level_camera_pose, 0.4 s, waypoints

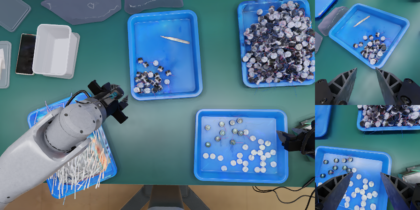R 370 713 -19, -21 92 34, 98 17 12, 52. L -141 707 101, 28 84 46, 64 19 -74, 36. Camera 851, -4 100 9, 100 4 0
R593678245479592534598517512052 L465677275528584546564519426036

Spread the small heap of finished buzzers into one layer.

R597681242479593530598519509043 L466678279523590537555519419025
